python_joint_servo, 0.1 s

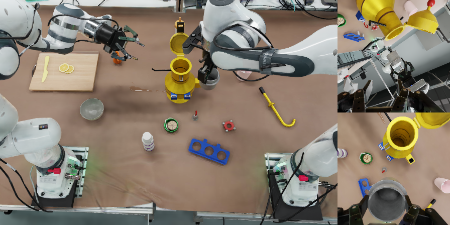R joints 37 -10 17 -121 2 110 -3, 284 -120 330, -2 -3 -100, 84 -55 0, 70. L joints 15 5 -29 -129 -74 90 -15, 375 159 352, -41 -90 -17, 74 -44 51, 52. Camera -285 17 1158, 44 2 -90, 3 -100 -1
right.servo_j([0.645, -0.174, 0.297, -2.105, 0.033, 1.915, -0.058])
right.gripper.move(0.070)
left.servo_j([0.268, 0.091, -0.504, -2.255, -1.290, 1.571, -0.267])
left.gripper.move(0.052)

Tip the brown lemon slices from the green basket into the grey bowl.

right.servo_j([0.622, -0.280, 0.252, -2.157, 0.046, 1.881, -0.121])
right.gripper.move(0.030)
left.servo_j([0.237, 0.044, -0.527, -2.318, -1.269, 1.660, -0.310])
